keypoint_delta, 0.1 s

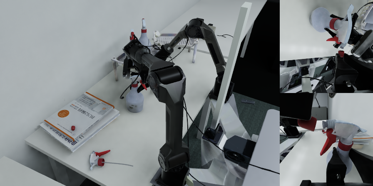R -22 713 946, -54 28 -79, -82 1 57, 35. L 43 620 919, 30 86 42, 9 -47 88, 14. Camera 834, 0 62 79, 100 0 0

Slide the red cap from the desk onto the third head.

R500500500471501520528500480 L499498497494504496497497509
